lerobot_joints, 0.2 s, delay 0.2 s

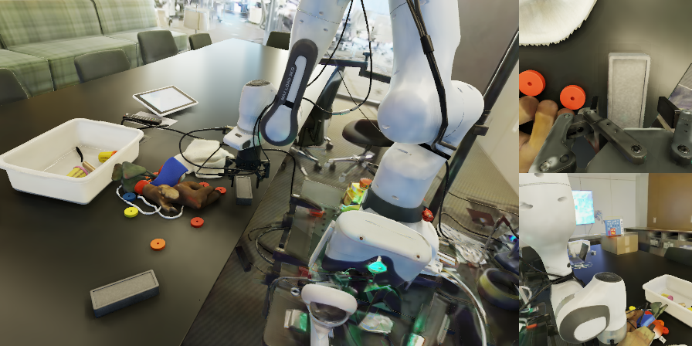R joints -39 30 9 -143 -36 172 -108, 394 -169 31, 0 0 -100, -93 -38 0, 76. Camera 182 641 604, 17 -83 -52, -95 -28 14
{"j1.pos": -39.3, "j2.pos": 30.5, "j3.pos": 8.8, "j4.pos": -143.3, "j5.pos": -36.2, "j6.pos": 172.1, "j7.pos": -108.4, "grip.pos": 92}

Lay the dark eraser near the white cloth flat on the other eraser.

{"j1.pos": -37.9, "j2.pos": 32.3, "j3.pos": 7.4, "j4.pos": -142.3, "j5.pos": -36.9, "j6.pos": 173.1, "j7.pos": -107.6, "grip.pos": 43}
